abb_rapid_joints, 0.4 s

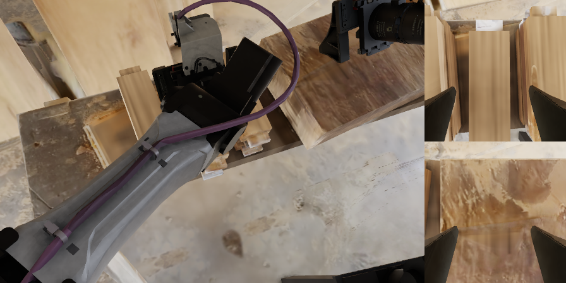R joints 1 97 81 -28 -11 -10, 450 -272 175, 70 21 -68, 28 -96 -1, 87. L joints -47 110 90 -31 -37 -43, 388 14 141, 78 5 -63, 13 -99 8, 87. Camera 96 94 660, 36 -15 -92, -19 -98 9
T_ROB_R: MoveAbsJ [1.5,96.5,80.6,-28.2,-10.7,-9.9], vmax, fine, tool0;
T_ROB_R: g_MoveTo 87.0;
T_ROB_L: MoveAbsJ [-47.3,110.5,89.6,-30.9,-37.1,-43.3], vmax, fine, tool0;
T_ROB_L: g_MoveTo 87.0;

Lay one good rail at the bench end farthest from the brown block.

T_ROB_R: MoveAbsJ [1.5,96.6,80.7,-28.3,-10.7,-9.9], vmax, fine, tool0;
T_ROB_L: MoveAbsJ [-47.3,115.2,89.8,-31.1,-37.1,-43.3], vmax, fine, tool0;
T_ROB_L: g_MoveTo 73.1;
